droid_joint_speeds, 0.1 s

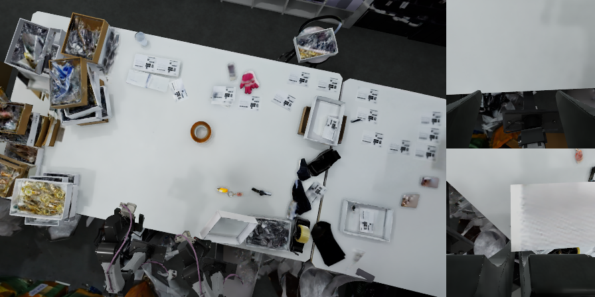R joints 42 81 87 -84 19 -27, 218 -124 234, 37 -11 -92, 85 -36 38, 4. L joints 11 86 111 -87 6 10, 280 272 307, 48 -2 -88, -2 -100 1, 87. Camera 658 -103 1503, 5 2 -100, 23 -97 0

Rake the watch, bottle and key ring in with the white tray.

[0.29, 0.48, -0.06, -0.13, -0.06, 0.03, 1.00, 0.00, 0.00, 0.00, 0.00, 0.00, 0.00, 0.00]
